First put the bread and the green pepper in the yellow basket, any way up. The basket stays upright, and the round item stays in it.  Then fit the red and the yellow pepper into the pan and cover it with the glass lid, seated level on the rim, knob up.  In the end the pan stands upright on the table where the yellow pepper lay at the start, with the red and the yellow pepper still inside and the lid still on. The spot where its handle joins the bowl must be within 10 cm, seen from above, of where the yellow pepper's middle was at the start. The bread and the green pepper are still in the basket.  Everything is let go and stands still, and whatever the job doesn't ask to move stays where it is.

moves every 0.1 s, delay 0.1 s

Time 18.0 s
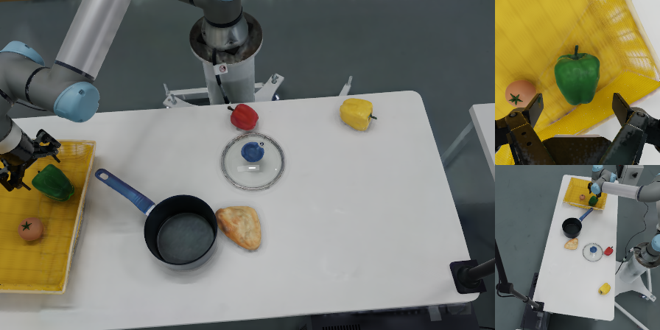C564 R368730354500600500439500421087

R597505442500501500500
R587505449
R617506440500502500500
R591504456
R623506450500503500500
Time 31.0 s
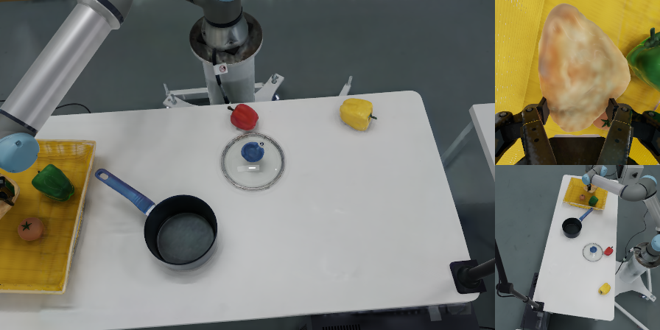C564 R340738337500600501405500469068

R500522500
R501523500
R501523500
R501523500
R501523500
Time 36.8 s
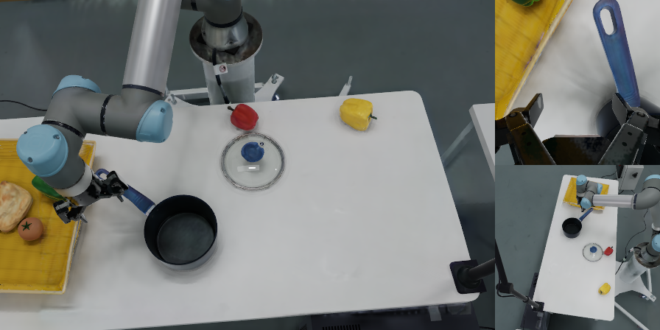C564 R415730334500600501418501443087

R611493541499485500500
R620496557500483500500
R621500572500482500500
R595501561500485500500
R597505575500484500500
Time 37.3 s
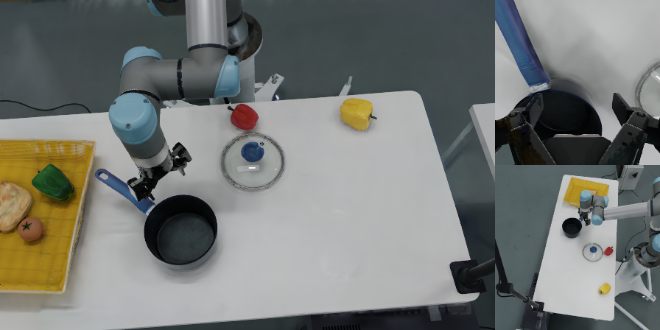C564 R448728349500600501428501431087

R593510587499483500500
R572509571499486500500
R570514581499485500500
R562518587500484500500
R558523594500483500500
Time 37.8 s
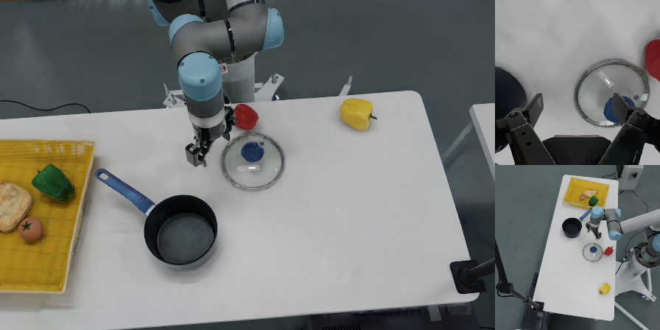C564 R473731372500600500440500420087

R550526596500483500500
R540527591500484500500
R529526580500486500500
R520522565499489500500
R513517547499492500500
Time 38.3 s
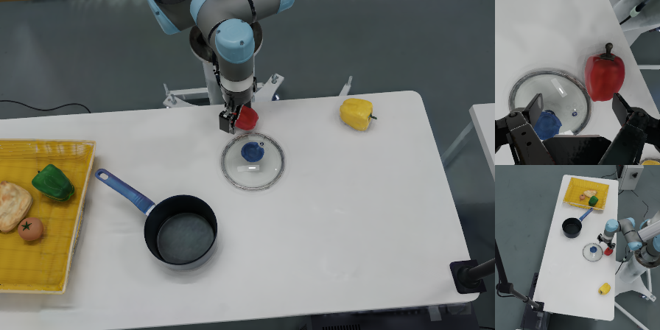C564 R487740402500600501455500411087

R507511530499495500500
R504506517500497500500
R502502508
R501500504
hold
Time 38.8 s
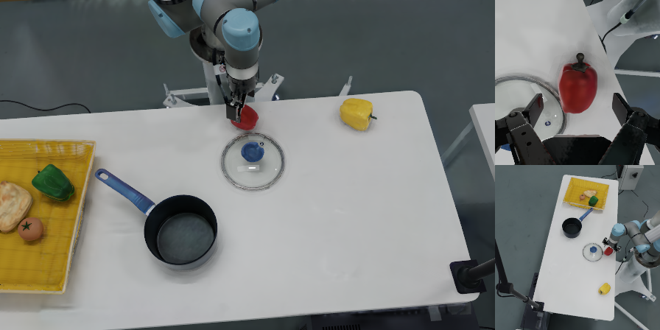C564 R488742409500600500459500409087

hold
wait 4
R500506499
R500512499
R500514499
R500516500
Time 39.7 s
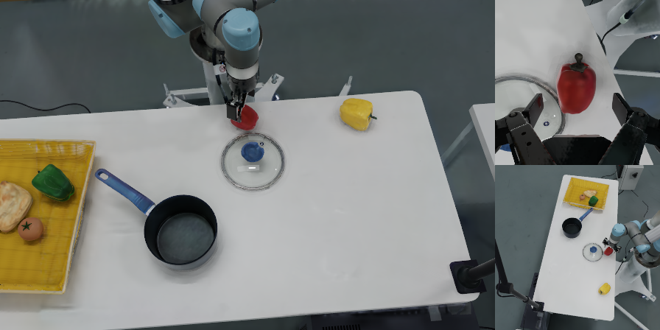C564 R489743409500600500459500409087

R500515500
R500514500
R500512500
R500510500
R500507500
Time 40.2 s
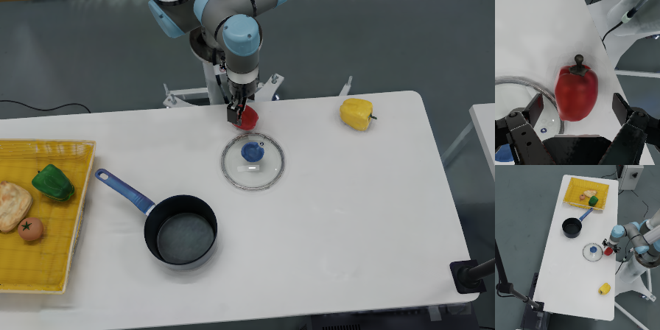C564 R489747409500600500459500409087

R500505500
R500503499500500500460
R500502499500500500460
R500501499500500500460
R500500500
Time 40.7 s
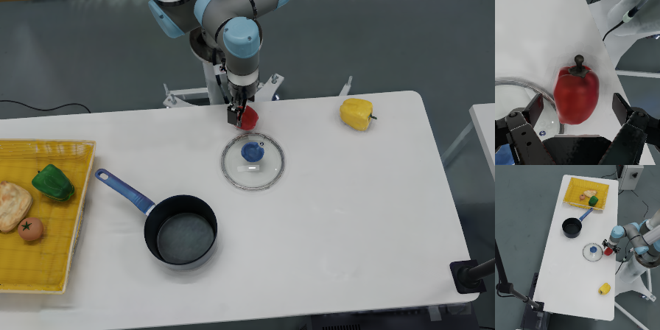C564 R489749409500600500460500409081

R499499500500500500460
R499499500500500500460
R499499500500500500460
R499498500500500500460
R500493500500500500460
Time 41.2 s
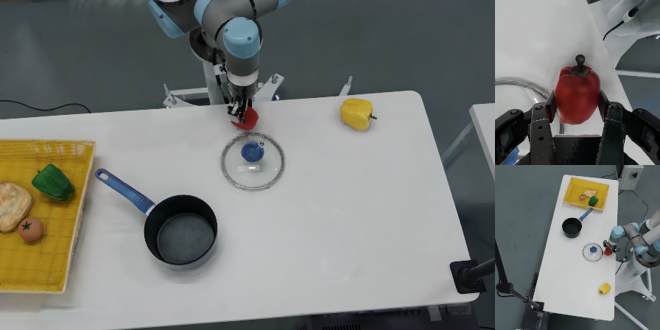C564 R489749409500600500460500409054

R500487500
R500482500
R500479500
R500477500
R500476500
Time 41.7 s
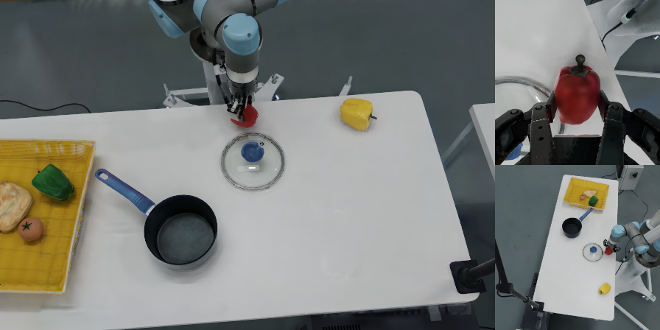C564 R488745409500600501460500409054

R500476499
R500475499
R500481499
R500486500
R500491500
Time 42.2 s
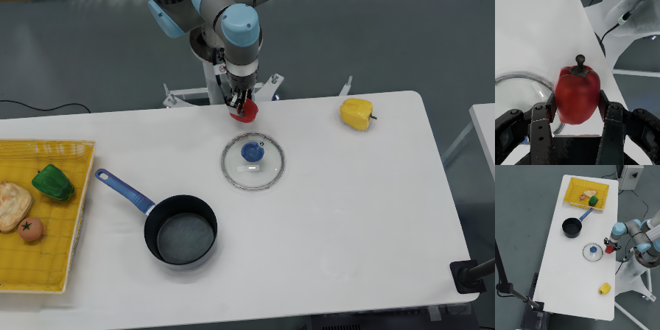C564 R488739409500600501460500409054

R501495500
R501497500
R501498500
R501498500
hold
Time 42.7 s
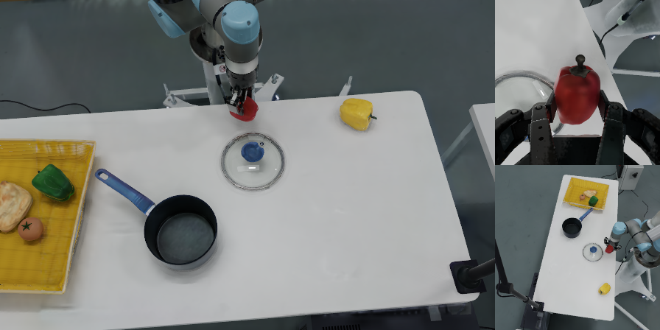C564 R488738409500600501460500409054

hold
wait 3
R500499496
R500495487
R500488472500501500490
R500481453500502500490
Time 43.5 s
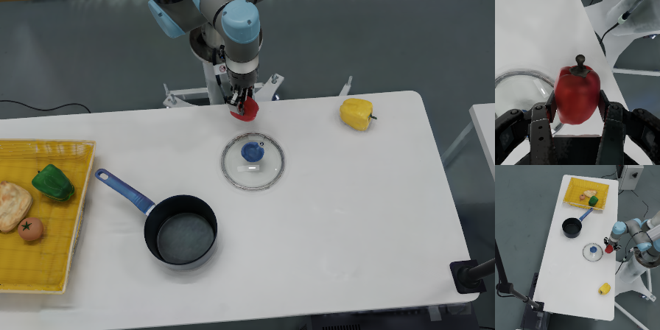C564 R489737408500600500460500409054

R498475433500504500490
R493471415500505500490
R486469398500506500490
R477470385500506500490
R465474376500506500490
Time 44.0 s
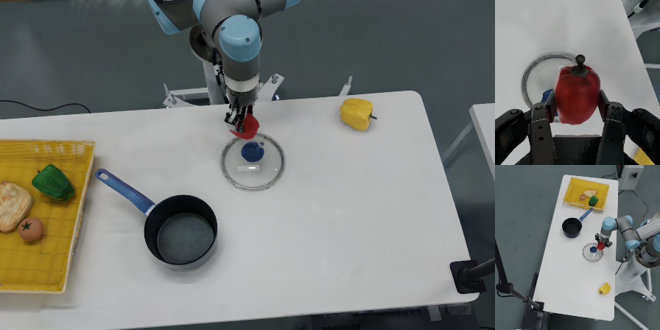C564 R488728384500600500455500410054

R469482403500505500490
R459487400500505500490
R450492399500505500490
R438496393500506500490
R427501392500506500490
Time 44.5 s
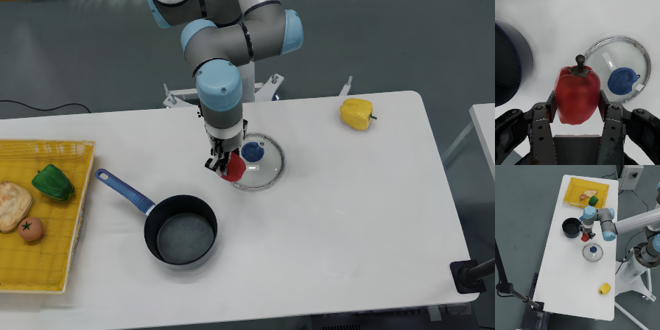C564 R479723355500600500451500413054

R440504418501505500490
R436508426501504500490
R436510435501504500490
R436512440500504500490
R441512449500503500490
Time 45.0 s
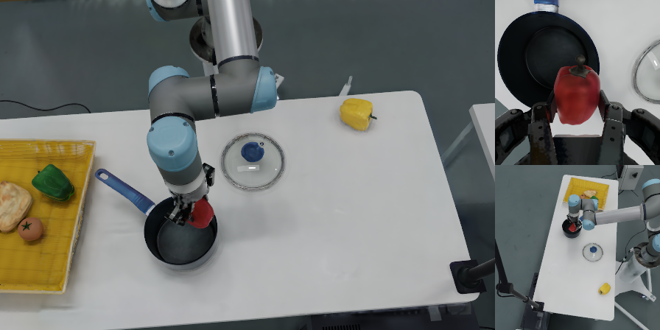C564 R459723326500600500446500416054

R453511462
R468509475
R481506486
R490504493
R495503497
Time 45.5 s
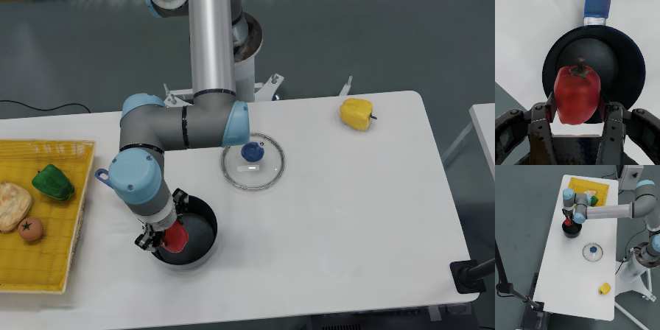C564 R449725317500600500445500417054

R497503499
R498503500
R498502500
hold
hold
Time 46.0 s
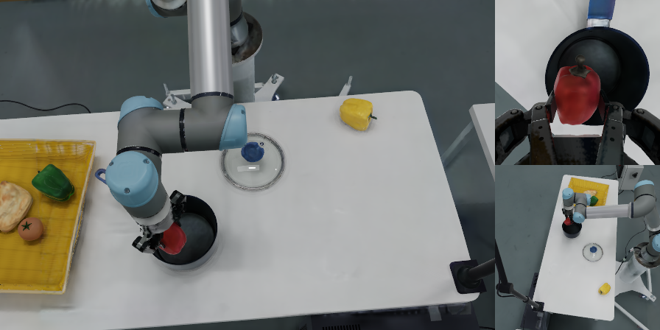C564 R448726316500600500445500417054

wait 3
R501505500
R501510500
R501515500
R501519500
R501521500
R501522500
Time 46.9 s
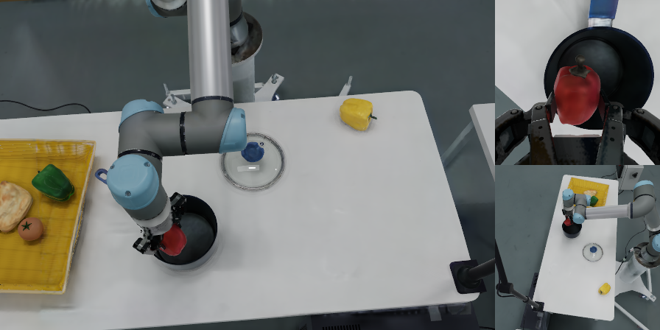C564 R448729316500600500445500417054

R501523500
R501523500
R501523500
R501522500
R501522500
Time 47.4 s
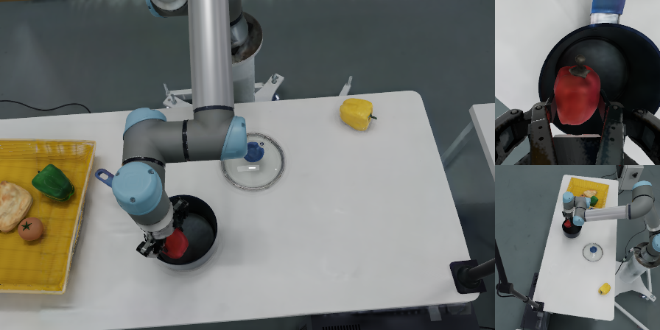C564 R448735316500600500445500417054

R501522501
R501520501
R501518501
R501516500
R501515500
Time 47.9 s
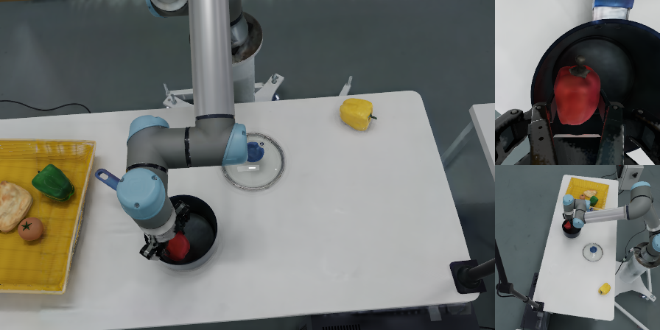C564 R448741316500600500445500417054

R501513500
R501511500
R501508500
R501505500
R501503500500501500514
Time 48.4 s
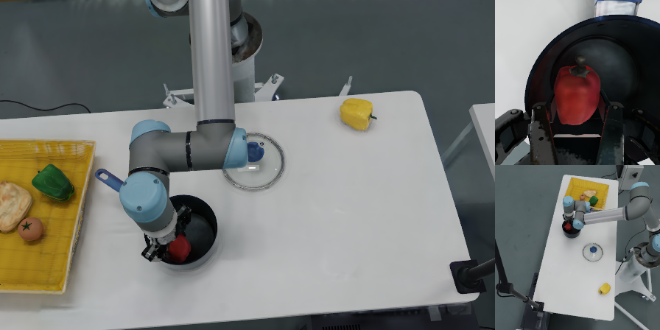C564 R448745316500600500445500417054

R501502500500501500507
R501501501500500500507
R501500501500500500507
R500495500500500500506
R500489500
